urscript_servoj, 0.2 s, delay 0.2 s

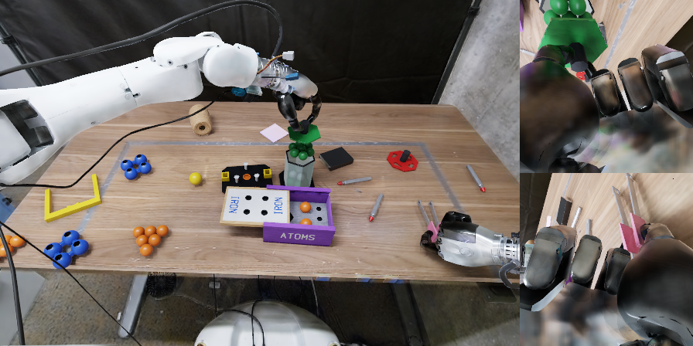R joints -105 -60 24 -104 -134 13 -43, 387 -411 29, 77 -18 -61, -14 -98 10, 22, tips -20 -144 239, -19 -177 240, -3 -138 146, 20 -138 142, 36 -148 131. L joints -8 37 73 -95 20 -4 -28, 573 -77 222, -4 -19 -98, 80 -60 9, 17, tips -27 154 226, -29 180 227, -6 148 137, 11 154 131, 27 162 117. Camera 30 23 631, 68 1 -73, 1 -100 -1
servoj([-1.8357, -1.0479, 0.4251, -1.8208, -2.3390, 0.2323, -0.7486]) # right
rq_move(196) # right
set_thumb([-0.020, -0.144, 0.239]) # right
set_index([-0.019, -0.177, 0.240]) # right
set_middle([-0.003, -0.138, 0.146]) # right
set_ring([0.020, -0.138, 0.142]) # right
set_little([0.036, -0.148, 0.131]) # right
servoj([-0.1453, 0.6539, 1.2683, -1.6600, 0.3474, -0.0647, -0.4939]) # left
rq_move(211) # left
set_thumb([-0.027, 0.154, 0.226]) # left
set_index([-0.029, 0.180, 0.227]) # left
set_middle([-0.006, 0.148, 0.137]) # left
set_ring([0.011, 0.154, 0.131]) # left
set_little([0.027, 0.162, 0.117]) # left

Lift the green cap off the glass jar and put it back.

servoj([-1.8358, -1.0488, 0.4206, -1.8198, -2.3390, 0.2317, -0.7486]) # right
rq_move(191) # right
rq_move(255) # left
set_thumb([-0.027, 0.153, 0.227]) # left
set_index([-0.029, 0.179, 0.227]) # left
set_ring([0.011, 0.154, 0.130]) # left
